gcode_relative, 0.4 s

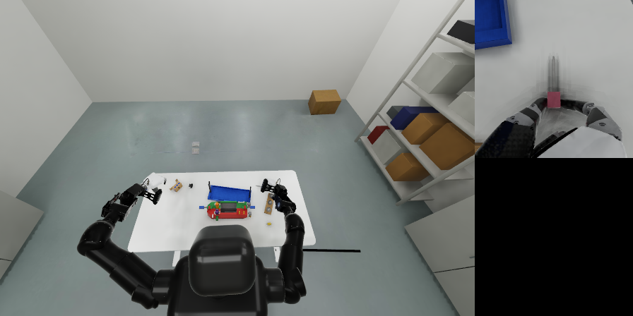R 601 -267 11, 17 51 -84, 95 -32 0, 13, tips -1 129 191, -1 165 211, -15 121 160, -37 126 155, -59 132 151. L 512 374 185, 19 -9 -98, 89 -41 21, 30, tips 6 104 200, 7 168 213, 18 115 159, 40 119 155, 62 123 151. Camera -51 -45 1141, 63 -3 -77, -3 -100 2

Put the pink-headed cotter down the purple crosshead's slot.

T1 G91 G1 X-4.7 Y6.9 Z41.1 A-1.3 B-1.6 C2.8 S0.0
T2 G91 G1 X0.0 Y0.0 Z0.0 A0.0 B0.0 C0.0 S35.4
